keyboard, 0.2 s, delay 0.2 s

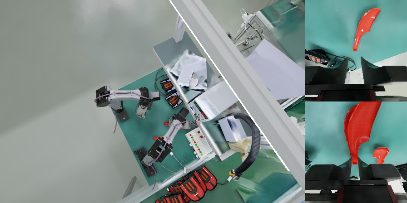R 138 1216 108, 2 100 -3, -10 -3 -99, 21. L -33 1165 285, 3 100 -6, -96 4 29, 42. Camera 1252, 0 97 23, 100 0 0

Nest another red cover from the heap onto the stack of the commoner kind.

R> x21
